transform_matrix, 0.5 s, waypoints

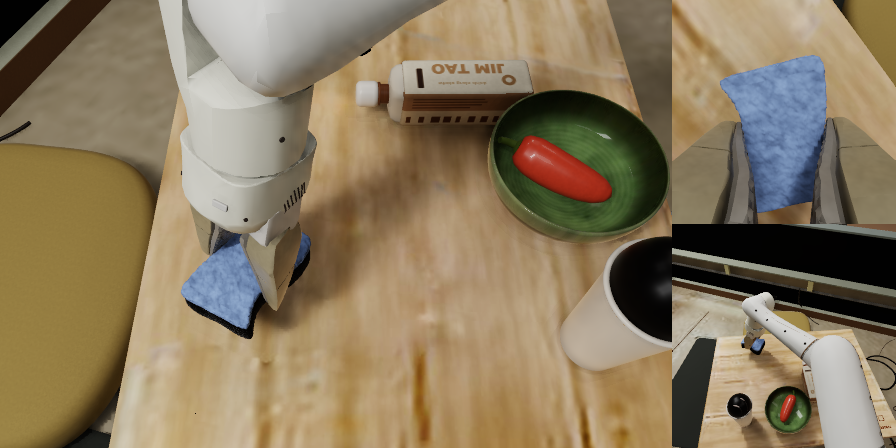R 757 107 78, 16 20 -97, 78 -62 0, 66. Camera 661 308 559, 2 -47 -88, -100 -6 0
matrix: 0.600 0.785 0.156 0.757 0.758 -0.620 0.202 0.107 0.255 -0.003 -0.967 0.078; gripper: 0.066

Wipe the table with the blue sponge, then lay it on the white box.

matrix: 0.830 0.513 0.221 0.795 0.495 -0.859 0.131 0.101 0.257 0.000 -0.966 0.031; gripper: 0.054
